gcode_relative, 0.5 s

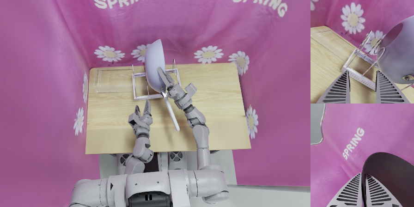R 561 -94 351, 74 53 41, 63 -37 -68, 7. L 450 19 152, 89 -3 -45, 24 -82 52, 69. Camera 13 -29 1327, 35 -2 -94, -9 -100 -1

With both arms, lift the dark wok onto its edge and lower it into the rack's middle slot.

T1 G91 G1 X-0.6 Y1.4 Z-43.7 A-0.2 B0.2 C-0.1 S0.0
T2 G91 G1 X0.0 Y0.0 Z0.0 A0.0 B0.0 C0.0 S70.3
